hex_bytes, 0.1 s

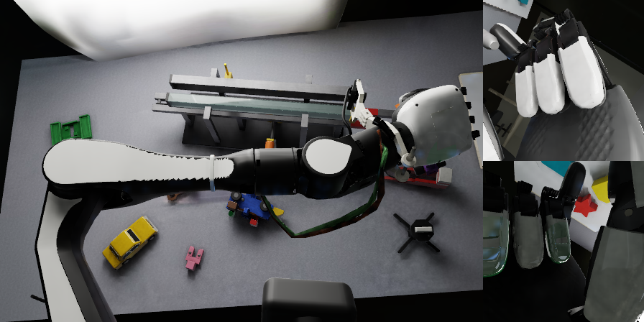R 532 713 211, -31 94 -15, -45 -29 -85, 29, tips 48 101 69, 50 47 74, 23 76 8, 36 74 -7, 49 74 -22. L 207 627 225, 33 94 -3, 91 -31 28, 10, tips 27 -97 62, 26 -60 64, 13 -81 2, 28 -79 -10, 44 -78 -23. Camera 852, -10 95 29, 99 11 0

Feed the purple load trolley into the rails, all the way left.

80D7FF7F480080F80CA0580080080080080080080080080080080080080080080084183980B82B82771EFFF800800800800800800800800800800800800800800800
